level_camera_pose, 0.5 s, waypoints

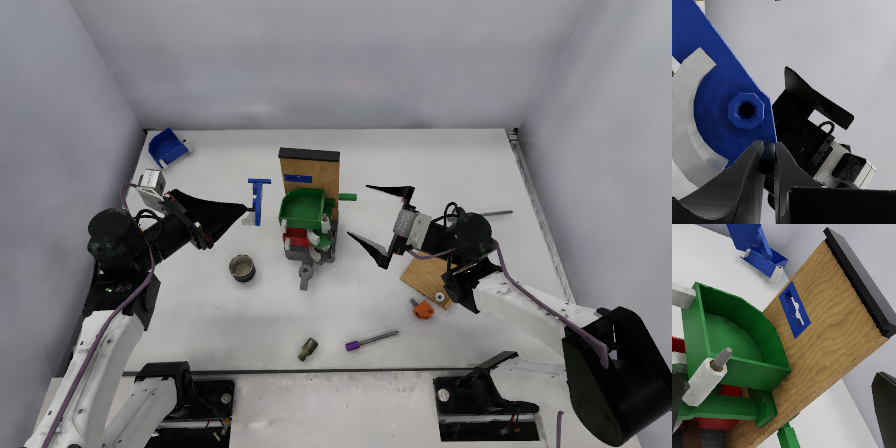R 56 599 399, -94 -13 32, 34 -58 74, 92. L -169 561 377, 66 6 75, 14 -99 -4, 7. Camera 852, 1 85 53, 100 -1 0
R514650350406487532534442574092 L458640344566506575514401496007

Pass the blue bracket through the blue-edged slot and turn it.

R514649350406486532534441573093 L468641344576500565499400501000
